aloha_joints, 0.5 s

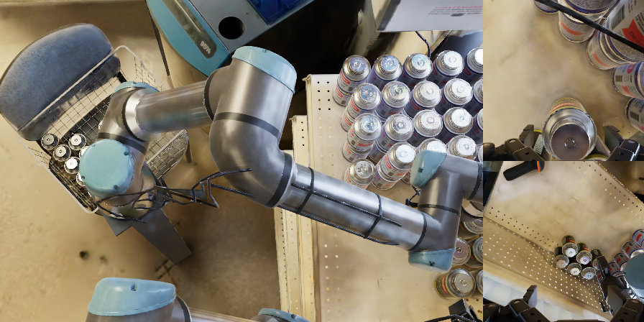R joints 45 -126 112 -94 -70 -41, 373 -358 398, 46 4 -89, 0 100 5, 87. L joints 40 -47 67 -110 -90 22, 588 -194 76, 1 -1 -100, 95 31 0, 87. Camera 57 -122 1312, 16 24 -96, 82 -57 0
[0.693, -0.818, 1.162, -1.920, -1.571, 0.382, 1.00, 0.787, -2.202, 1.946, -1.638, -1.216, -0.711, 1.00]

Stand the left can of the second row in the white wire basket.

[0.694, -0.815, 1.153, -1.907, -1.574, 0.383, 0.57, 0.787, -2.202, 1.946, -1.638, -1.216, -0.711, 1.00]
